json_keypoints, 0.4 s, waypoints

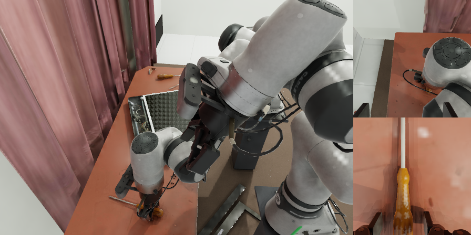R 450 297 13, 1 2 -100, -28 -96 -2, 54. L 351 368 413, 49 2 -87, 0 -100 -3, 89. Camera 349 691 811, 4 -74 -67, -100 -5 0
{"right": {"points": [449.3, 294.9, 133.0, 460.6, 332.4, 13.6, 440.0, 261.1, 12.3]}, "left": {"points": [292.0, 365.1, 517.0, 351.1, 313.2, 411.2, 351.5, 422.4, 414.3]}}

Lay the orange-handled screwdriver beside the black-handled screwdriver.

{"right": {"points": [448.8, 295.7, 133.2, 454.4, 314.0, 13.5, 445.0, 281.4, 12.9]}}
